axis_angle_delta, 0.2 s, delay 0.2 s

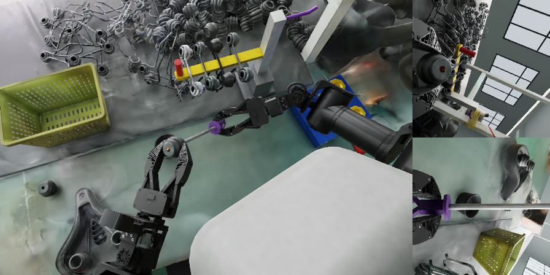R 408 -54 82, 7 91 -41, 94 8 33, 24. L 335 78 269, 84 -54 0, -49 -78 39, 49. Camera 152 58 894, 27 -9 -96, -30 -95 0

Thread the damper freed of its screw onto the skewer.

right position: 0.0 0.0 0.0; gripper: 0.0
left position: 0.3 -0.6 -0.6; rotation: -0.92 -0.34 -0.19 0.1; gripper: 0.7
